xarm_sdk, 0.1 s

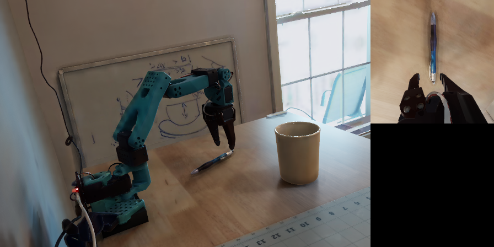R 247 78 43, -3 -2 -100, -30 95 -1, 35. Camera -60 -521 324, 33 89 -32, 91 -39 -15
arm.set_servo_cartesian([247.0, 77.9, 42.6, -179.7, -2.0, -162.6])
arm.set_gripper_position(255)

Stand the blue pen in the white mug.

arm.set_servo_cartesian([246.3, 79.4, 43.7, -179.7, -2.0, -162.4])
arm.set_gripper_position(254)
